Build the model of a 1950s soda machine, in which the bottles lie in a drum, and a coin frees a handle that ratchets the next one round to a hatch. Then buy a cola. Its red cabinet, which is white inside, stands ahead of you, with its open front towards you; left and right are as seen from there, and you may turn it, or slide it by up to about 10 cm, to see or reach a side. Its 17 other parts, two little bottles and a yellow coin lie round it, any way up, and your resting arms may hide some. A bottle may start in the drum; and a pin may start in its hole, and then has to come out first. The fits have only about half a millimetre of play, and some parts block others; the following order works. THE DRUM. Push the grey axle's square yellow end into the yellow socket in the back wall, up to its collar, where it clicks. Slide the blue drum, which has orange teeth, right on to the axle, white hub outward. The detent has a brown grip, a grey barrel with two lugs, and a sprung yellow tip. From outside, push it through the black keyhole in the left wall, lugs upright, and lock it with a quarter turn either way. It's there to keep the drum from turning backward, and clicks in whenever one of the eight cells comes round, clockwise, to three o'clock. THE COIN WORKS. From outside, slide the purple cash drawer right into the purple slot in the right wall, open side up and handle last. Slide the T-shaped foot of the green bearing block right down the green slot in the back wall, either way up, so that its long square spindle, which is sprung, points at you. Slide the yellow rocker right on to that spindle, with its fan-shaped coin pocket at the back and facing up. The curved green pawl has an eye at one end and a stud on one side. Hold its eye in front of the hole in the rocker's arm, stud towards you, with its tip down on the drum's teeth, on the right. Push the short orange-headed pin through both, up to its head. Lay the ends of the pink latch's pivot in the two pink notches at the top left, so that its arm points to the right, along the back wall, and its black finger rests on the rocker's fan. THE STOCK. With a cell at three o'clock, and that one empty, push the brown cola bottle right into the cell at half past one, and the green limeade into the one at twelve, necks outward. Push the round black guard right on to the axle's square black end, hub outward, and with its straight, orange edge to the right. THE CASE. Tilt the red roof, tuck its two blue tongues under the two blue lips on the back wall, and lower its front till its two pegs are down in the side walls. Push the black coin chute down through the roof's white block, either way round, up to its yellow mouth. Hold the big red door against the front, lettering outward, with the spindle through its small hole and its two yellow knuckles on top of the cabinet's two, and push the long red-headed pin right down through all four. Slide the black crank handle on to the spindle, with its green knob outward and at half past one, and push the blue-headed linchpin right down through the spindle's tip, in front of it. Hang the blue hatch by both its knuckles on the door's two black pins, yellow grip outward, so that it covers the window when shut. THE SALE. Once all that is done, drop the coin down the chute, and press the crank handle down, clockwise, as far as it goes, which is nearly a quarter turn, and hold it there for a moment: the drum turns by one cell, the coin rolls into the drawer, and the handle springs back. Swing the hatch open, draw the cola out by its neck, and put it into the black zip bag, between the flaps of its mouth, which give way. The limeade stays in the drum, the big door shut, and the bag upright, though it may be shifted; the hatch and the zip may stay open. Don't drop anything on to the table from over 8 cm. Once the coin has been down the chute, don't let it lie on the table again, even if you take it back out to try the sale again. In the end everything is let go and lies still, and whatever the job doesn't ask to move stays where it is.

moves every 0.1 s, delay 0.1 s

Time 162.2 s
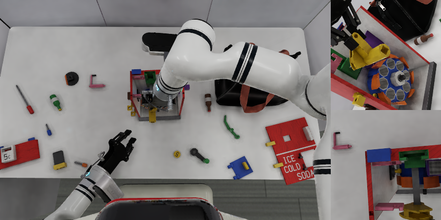C575 R490667298477597498597523505014e557580279 L470694282549540578532575442030e406626186

R499500507
R499500507
R499500507
R499500507
R499500506
